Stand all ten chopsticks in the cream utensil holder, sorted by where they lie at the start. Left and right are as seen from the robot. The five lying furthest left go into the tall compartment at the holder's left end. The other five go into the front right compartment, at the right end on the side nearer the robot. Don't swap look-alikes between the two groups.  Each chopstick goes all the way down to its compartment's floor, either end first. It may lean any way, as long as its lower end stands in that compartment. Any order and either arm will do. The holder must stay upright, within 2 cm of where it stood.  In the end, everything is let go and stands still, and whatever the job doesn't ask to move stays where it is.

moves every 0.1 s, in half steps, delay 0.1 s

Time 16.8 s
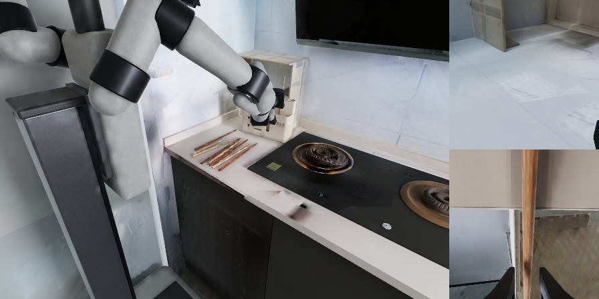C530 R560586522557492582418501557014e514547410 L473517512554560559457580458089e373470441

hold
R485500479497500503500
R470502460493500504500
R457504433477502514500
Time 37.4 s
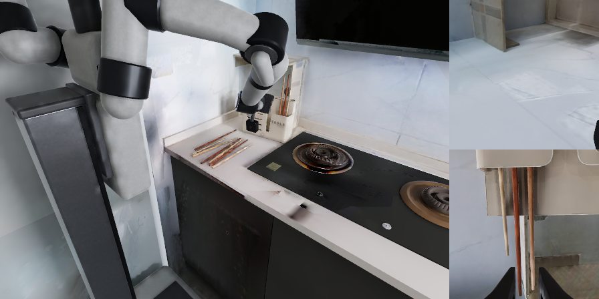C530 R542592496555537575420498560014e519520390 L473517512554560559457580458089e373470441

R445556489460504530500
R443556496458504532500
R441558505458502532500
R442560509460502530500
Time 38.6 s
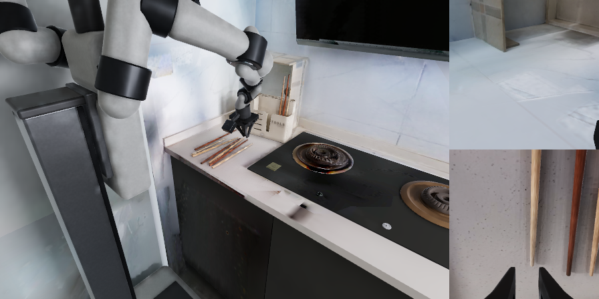C530 R521627494513598513425501567014e513530416 L473517512554560559457580458089e373470441

R486526494
R489512497
R494502500
R494502500
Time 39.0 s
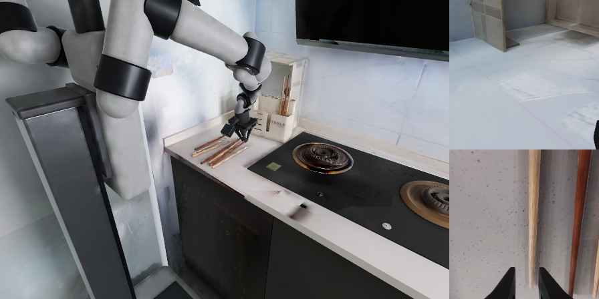C530 R520631494512599511426501567014e512532417 L473517512554560559457580458089e373470441

R496502499
R496502499
R496502499
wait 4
R496516499
R489532497
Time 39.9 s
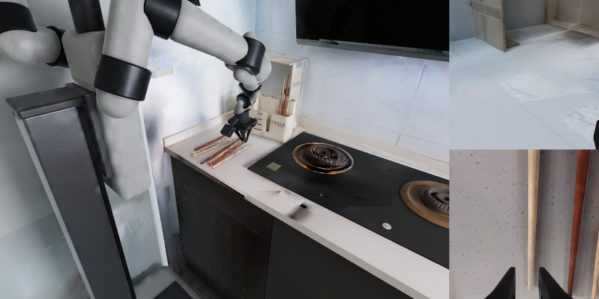C530 R520631494512599511425501567014e512533417 L473517512554560559457580458089e373470441

R487542493
R492544491
R500532494
R501522496
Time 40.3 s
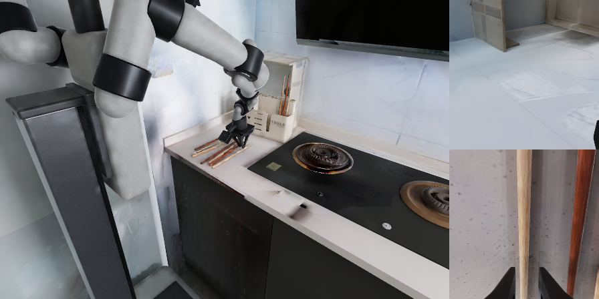C530 R518637493511599512425501566014e512536418 L473517512554560559457580458089e373470441

R499514499
R501510499
R501506499
R504504499
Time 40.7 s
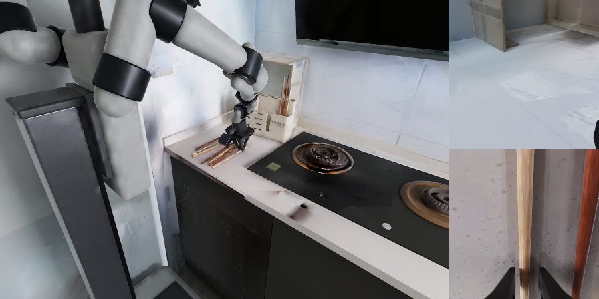C530 R517640492511599512425501566014e511538418 L473517512554560559457580458089e373470441

R503504500499500501486
R501504499499500501486
hold
hold
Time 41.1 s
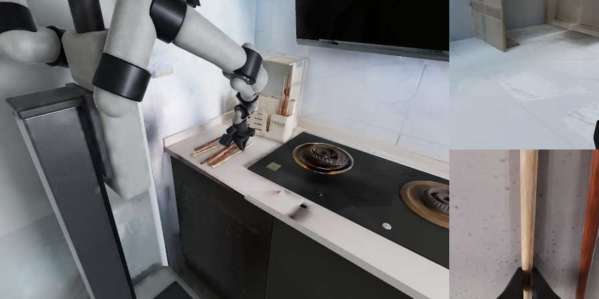C530 R518640492511599511425501567004e511538419 L473517512554560559457580458089e373470441

hold
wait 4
R501488501
R503476503
R508446506506500494496
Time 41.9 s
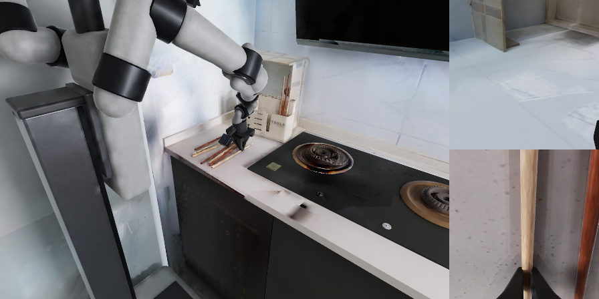C530 R517640492510599511425500566004e511537418 L473517512554560559457580458089e373470441

R511418509512500489496
R531392512527500476496
R545380512539500465496
R552370514542500463496
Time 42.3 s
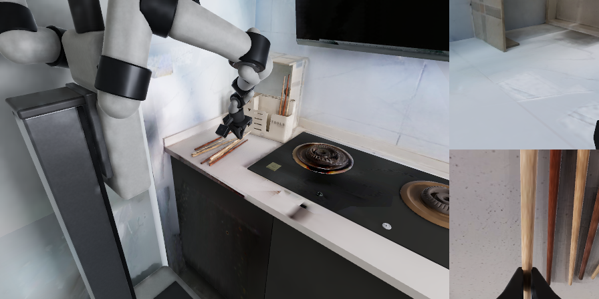C530 R516625494518596524423499564004e515528411 L473517512554560559457580458089e373470441

R559362524543500464496
R566360531544500465496
R569366531544500465496
R574374534543498464496
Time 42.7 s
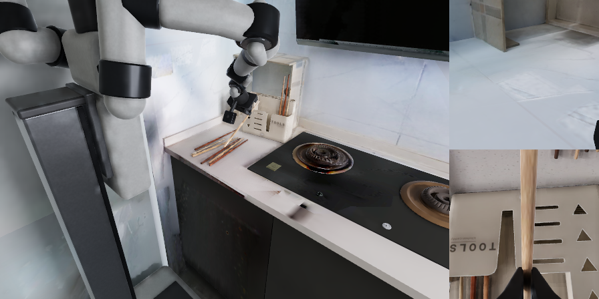C530 R526600500538577550422498562004e517515400 L473517512554560559457580458089e373470441

R576378538543498464496
R578386541546498464496
R578394541546498464496
R581410538546498464496
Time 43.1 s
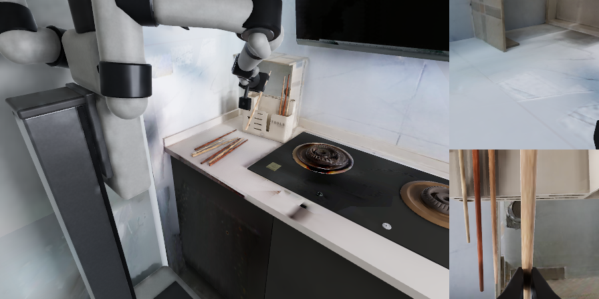C530 R540577509552546572420499559004e517511395 L473517512554560559457580458089e373470441

R580422540544498465496
R564446535540498470496
R546454536539496471496
R532472527530496479496
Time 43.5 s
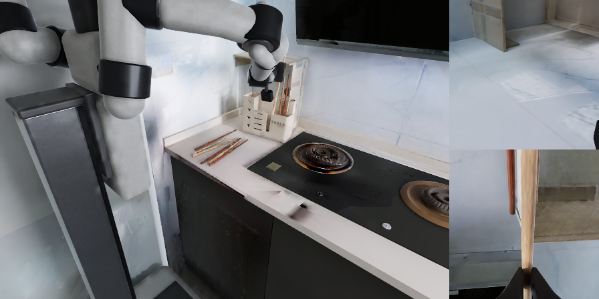C530 R557562515559509581419501559004e518517398 L473517512554560559457580458089e373470441

R524486519521496485496
R504498513511498492496
R493508507
R490522504
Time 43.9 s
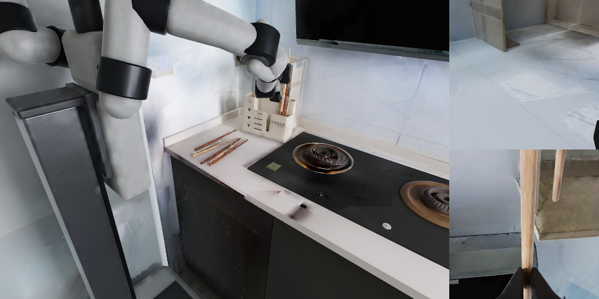C530 R562561518558494582418502558004e518525403 L473517512554560559457580458089e373470441

R493536504
R497556500
R496562499
R493562498
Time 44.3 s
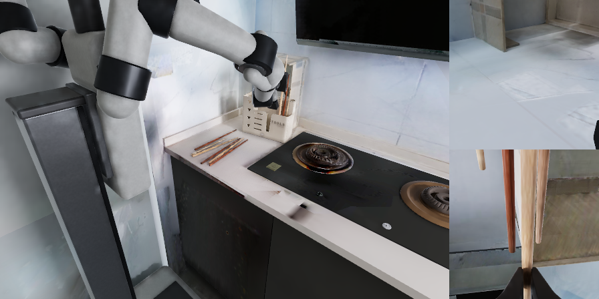C530 R560571519557494582418502557004e517531406 L473517512554560559457580458089e373470441

R493562498
R496550499
R499540499
R504518501
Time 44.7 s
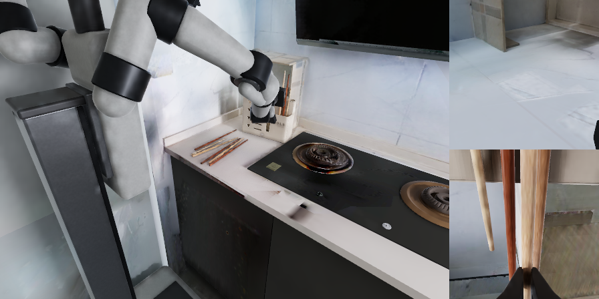C530 R559585518558495582418502558004e515540409 L473517512554560559457580458089e373470441

R507506502
R504496501
R501490501
R500486503
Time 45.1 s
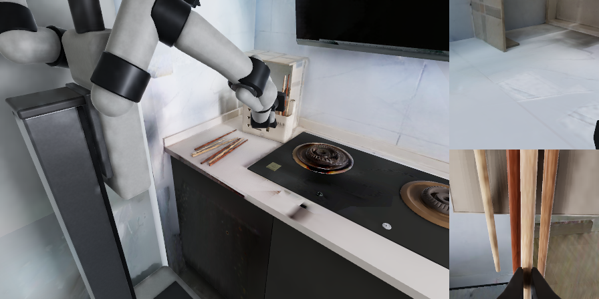C530 R560588518558495582418502558004e514543410 L473517512554560559457580458089e373470441

R500486503
R500486503
R501486501
R501488501
R501492501
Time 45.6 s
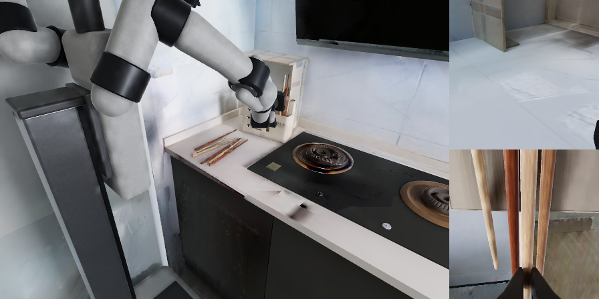C530 R560588518557494582418501558004e514543410 L473517512554560559457580458089e373470441

R501496501
hold
hold
hold
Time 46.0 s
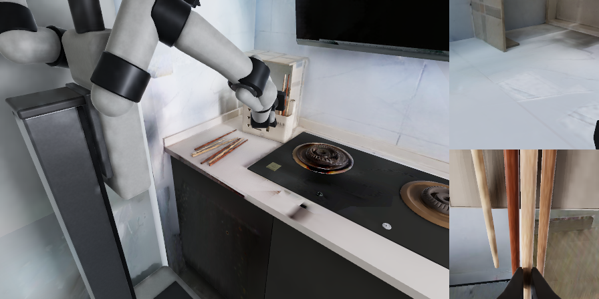C530 R560587518557494582418501558004e514543410 L473517512554560559457580458089e373470441

R500500500500500500514
R500500500500500500512
R500500500500500500509
hold
hold
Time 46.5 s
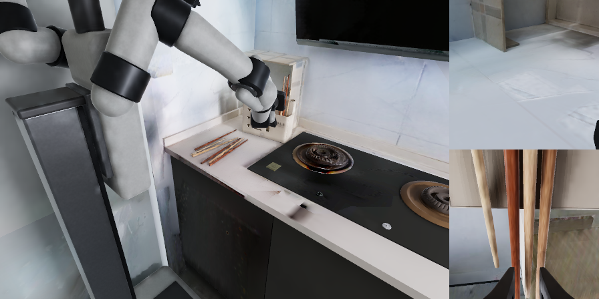C530 R560587518557494582418501558015e515543410 L473517512554560559457580458089e373470441

hold
R486500480497500503500
R474502461493500507500
R461504440477500517500
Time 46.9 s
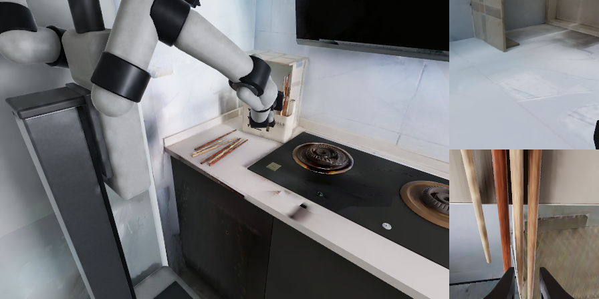C530 R556587517556495583417501556015e515540408 L473517512554560559457580458089e373470441

R466506424461504526500
R459510431457504528500
R453518445459506526500
R443540458456504529500
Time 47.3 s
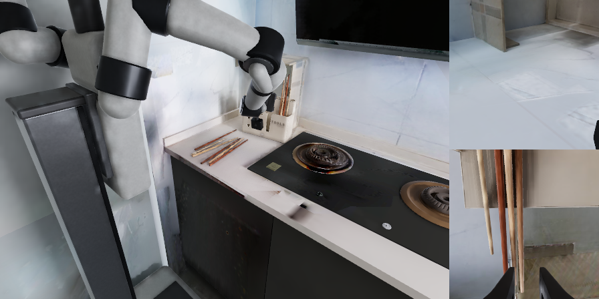C530 R546590505555526580418499557015e519526396 L473517512554560559457580458089e373470441

R433548471456502529500
R432550482456502529500
R431548492458502529500
R429550504460500530500
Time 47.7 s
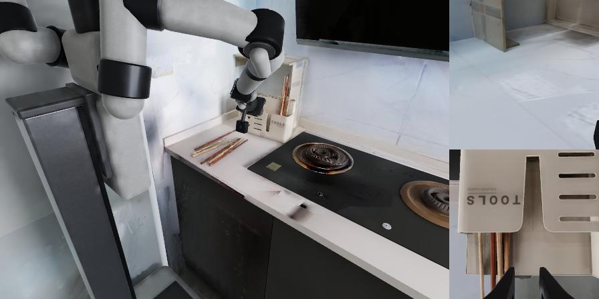C530 R534602498547561564420500559015e518519396 L473517512554560559457580458089e373470441

R426558507457500530500
R442562506456502529500
R445566506457500530500
R450574503456500532500
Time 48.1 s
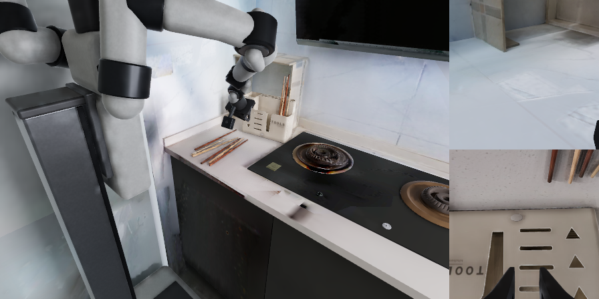C530 R522610500534582545420500560015e517520404 L473517512554560559457580458089e373470441

R457574505456500532500
R469562502464500526500
R475550500471498522500
R480542494484498512500
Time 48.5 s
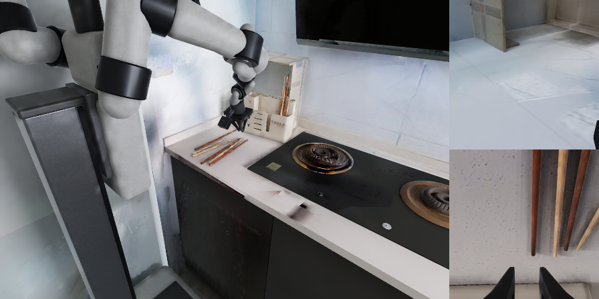C530 R517623502516597519421501561015e511529419 L473517512554560559457580458089e373470441

R483536494496500504500
R487524493
R494512494
R496504499
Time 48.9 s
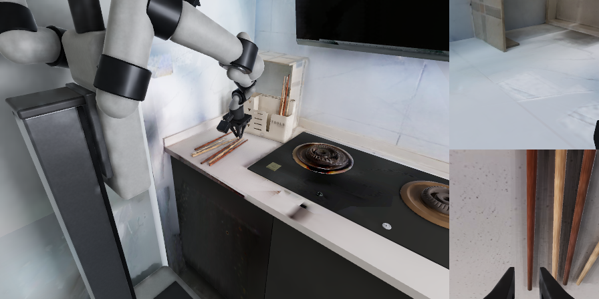C530 R515629500510599512421501561015e509533423 L473517512554560559457580458089e373470441

R494502500
R496502499
R496502499
hold
R496522493
R492540491
R486550488
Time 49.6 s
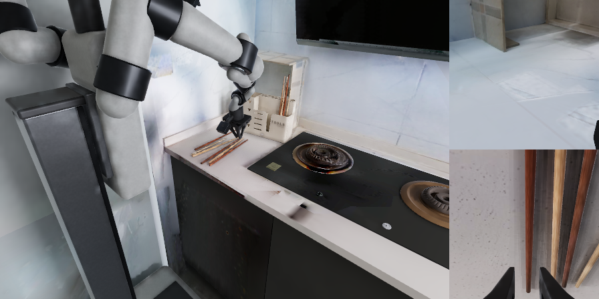C530 R515630501511599513421501561015e508534423 L473517512554560559457580458089e373470441

R490544490
R497530494
R499522496
R499514499
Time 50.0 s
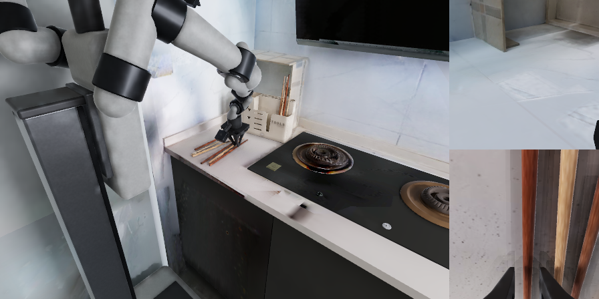C530 R513639499510599512420501560015e507539424 L473517512554560559457580458089e373470441

R499510499
R500506497
hold
R500502500500500500485
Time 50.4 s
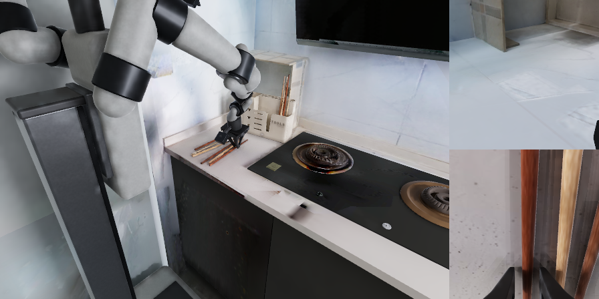C530 R513640499510599512420501560015e507540424 L473517512554560559457580458089e373470441

R501502499500500500485
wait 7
R501490501
R503476503
R503446506504500496496
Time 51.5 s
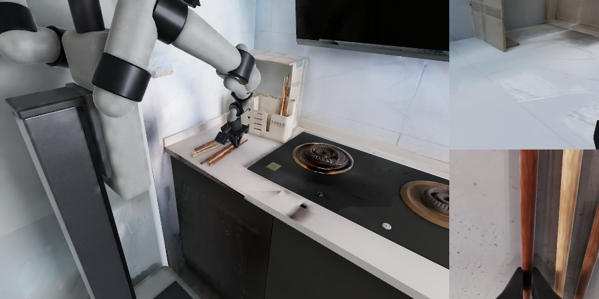C530 R512640499510599512420501560005e507540424 L473517512554560559457580458089e373470441

R507418507509500492496
R524392510527500479496
R537380509542500468496
R549372505542500468496
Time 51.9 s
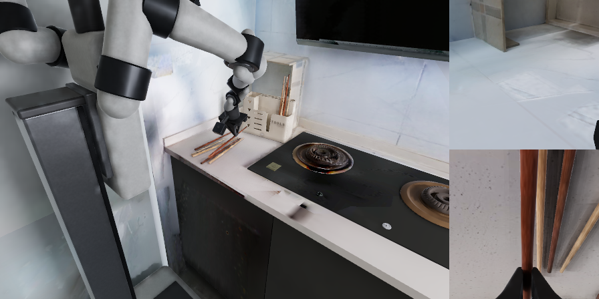C530 R512625501518595526420499559005e512529416 L473517512554560559457580458089e373470441

R562364512540500467496
R570362521543500467496
R570368521543498467496
R576380521542500468496
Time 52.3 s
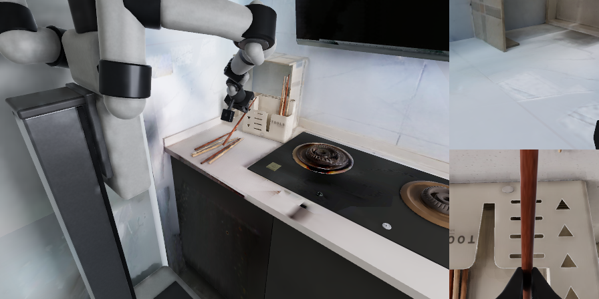C530 R524599504538576552419500559005e516516403 L473517512554560559457580458089e373470441

R582384524543500467496
R587390527546498467496
R587400524544498468496
R590412524544500468496
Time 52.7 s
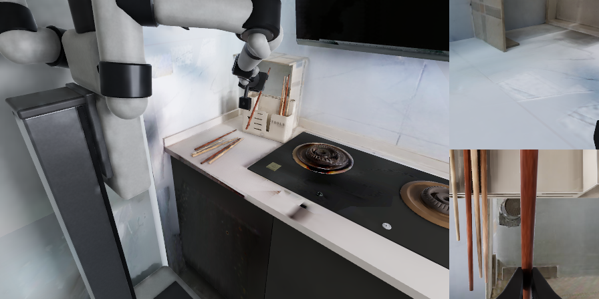C530 R538579510550549571418500557005e517511397 L473517512554560559457580458089e373470441

R592424523544500468496
R576448521539500471496
R565460521537500472496
R534478523529496481496
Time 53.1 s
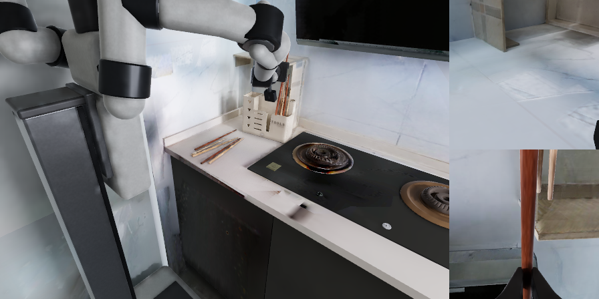C530 R558563513558512580419502558005e518516397 L473517512554560559457580458089e373470441

R522492517521498488496
R507504513511498495496
R493514510
R489528508
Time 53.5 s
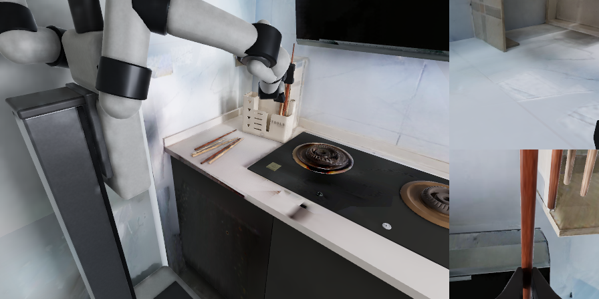C530 R564561516557493582418502557005e518525402 L473517512554560559457580458089e373470441

R490540507
R494558503
R493564504
R494566500
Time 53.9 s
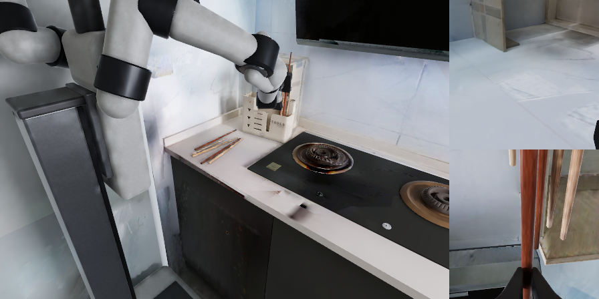C530 R563570517557492582418502557005e518532404 L473517512554560559457580458089e373470441

R493564498
R497552500
R500542503
R501526504
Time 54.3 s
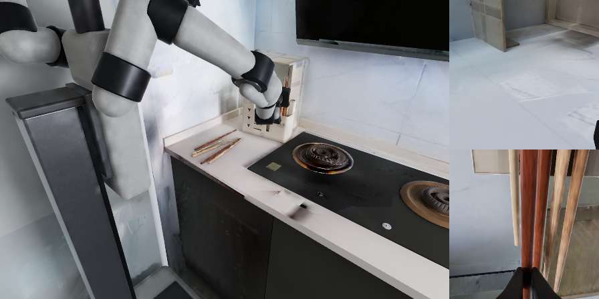C530 R563584515557493582418502557005e516540407 L473517512554560559457580458089e373470441

R503514503
R503502503
R501494504
R500490506
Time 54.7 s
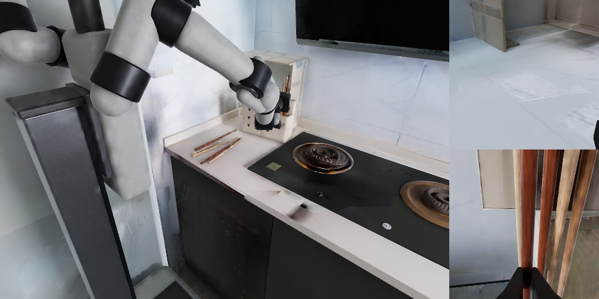C530 R564588515557493582418502557005e515544408 L473517512554560559457580458089e373470441

R500490506
R500490503
R500494503
R501496501
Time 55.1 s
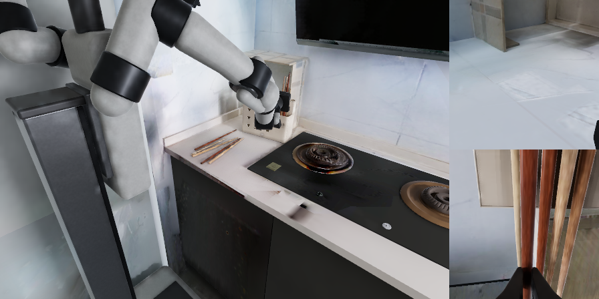C530 R564587515557493582418502557005e515544408 L473517512554560559457580458089e373470441

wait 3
R499500501500500500514
R499500501500500500508
R500500500500500500505
hold
hold
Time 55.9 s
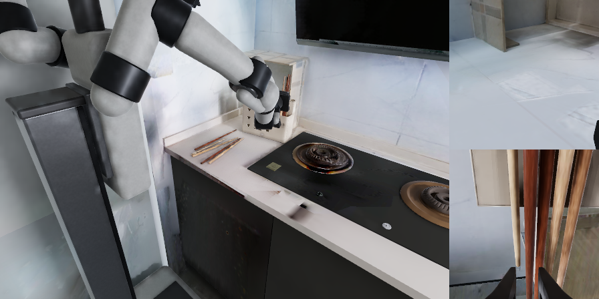C530 R563587516556493582418501557013e515544408 L473517512554560559457580458089e373470441

hold
R488500481496500504500
R475502463490500507500
R464506446474502517500
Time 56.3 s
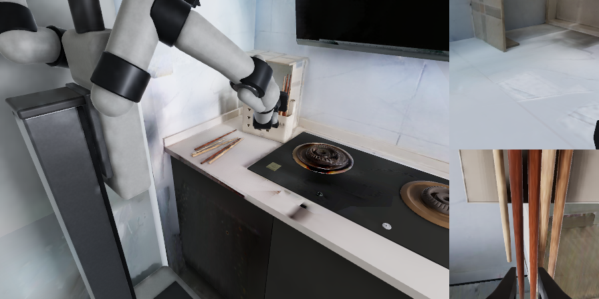C530 R559587515555495583417500555013e516541406 L473517512554560559457580458089e373470441

R470506432460504522500
R456510443457502525500
R450520457457504525500
R435540473456502526500
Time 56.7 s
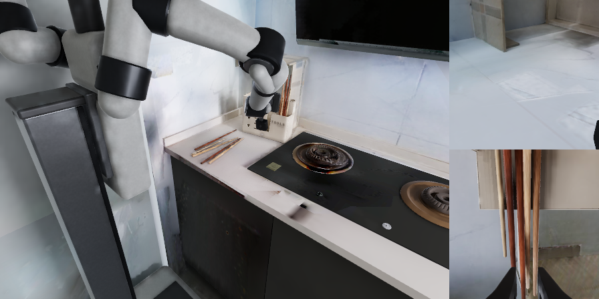C530 R551590505554522581417500556013e519527396 L473517512554560559457580458089e373470441

R422548486456500529500
R419552497456500529500
R415550510457498528500
R415552518458498529500
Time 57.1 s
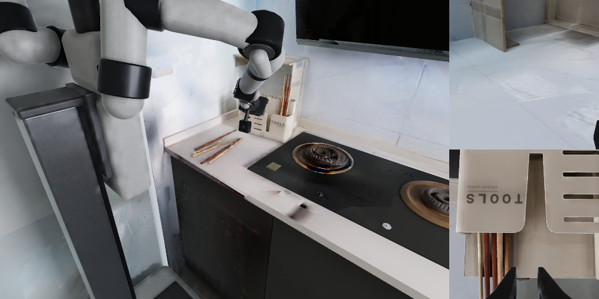C530 R535602500546561565418501557013e518519397 L473517512554560559457580458089e373470441

R419558520458498529500
R433564517457500528500
R435572516456498529500
R442578515454498530500
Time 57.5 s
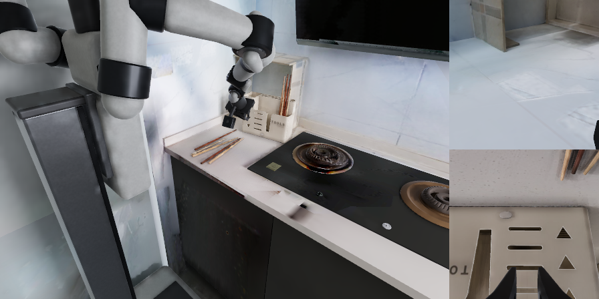C530 R521613504530585543418501557013e515522410 L473517512554560559457580458089e373470441

R449576513454498530500
R463562508463500525500
R469552502473498521500
R482544495486498511500
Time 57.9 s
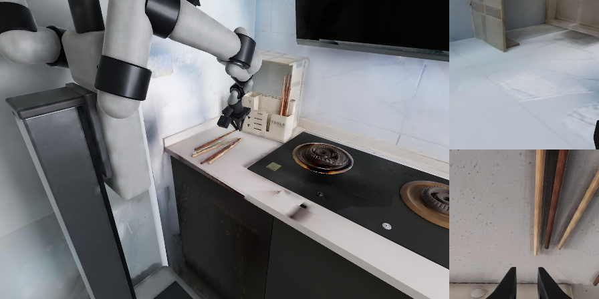C530 R514625507513598517418501557013e507531425 L473517512554560559457580458089e373470441

R486540491496498504500
R487524493
R497512494
R501504499
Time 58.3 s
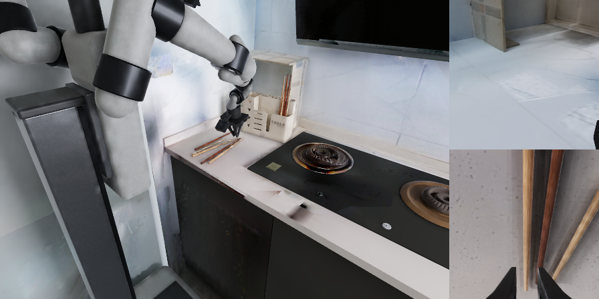C530 R512631506509599513417500556013e503536429 L473517512554560559457580458089e373470441

hold
hold
hold
R497516494
R494528491
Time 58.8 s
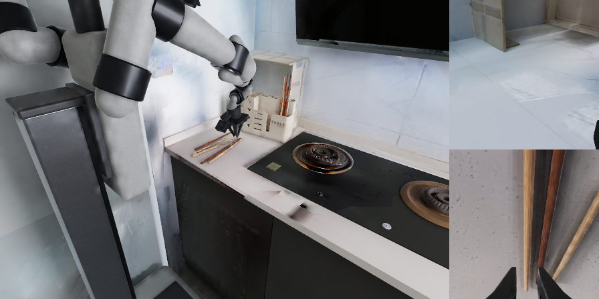C530 R512631506509599513417500556013e503536429 L473517512554560559457580458089e373470441

R492540489
R492542489
R494532491
R494524494
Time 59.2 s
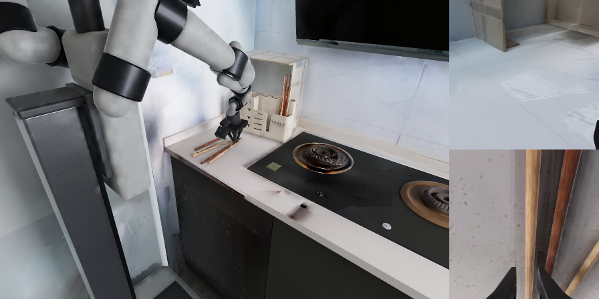C530 R511638504509599513417500556013e503539429 L473517512554560559457580458089e373470441

R499514499
R499510499
R499506499
hold
